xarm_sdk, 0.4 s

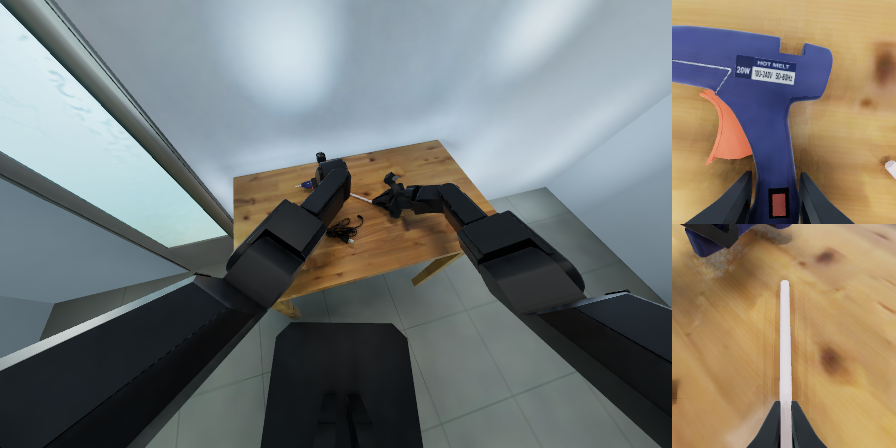R 643 -108 20, 36 74 -56, 90 -44 0, 6. L 659 60 36, 30 12 -95, 33 -94 -1, 27. Base. Camera 218 25 585, 51 1 -86, 1 -100 0
right.set_servo_cartesian([642.6, -107.8, 20.3, -179.6, -55.8, 63.5])
right.set_gripper_position(48)
left.set_servo_cartesian([658.6, 59.7, 35.7, -179.2, -19.1, 19.0])
left.set_gripper_position(232)
base.move(0.0, 0.0, 0.0)

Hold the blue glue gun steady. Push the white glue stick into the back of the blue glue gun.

right.set_servo_cartesian([628.6, -120.0, 29.6, -179.2, -57.3, 61.5])
right.set_gripper_position(0)
left.set_servo_cartesian([662.7, 51.9, 58.7, -179.7, -21.0, 3.4])
left.set_gripper_position(0)
